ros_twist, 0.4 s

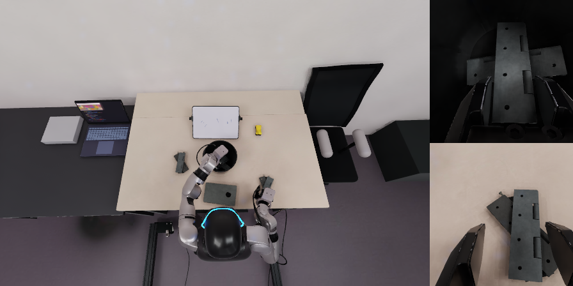R 215 -241 68, 78 -33 -53, -40 -92 -3, 55. L 371 -5 73, 23 -32 -92, -77 -64 3, 41. Camera 48 17 1081, 40 0 -92, -4 -100 -1

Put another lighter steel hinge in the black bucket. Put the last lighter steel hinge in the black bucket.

right_twist: {linear: {x: -0.006, y: -0.009, z: -0.012}, angular: {x: -0.01, y: 0.00, z: -0.12}}
right_gripper: {position: 0.056}
left_twist: {linear: {x: 0.002, y: -0.005, z: 0.021}, angular: {x: -0.06, y: -0.04, z: -0.01}}
left_gripper: {position: 0.055}
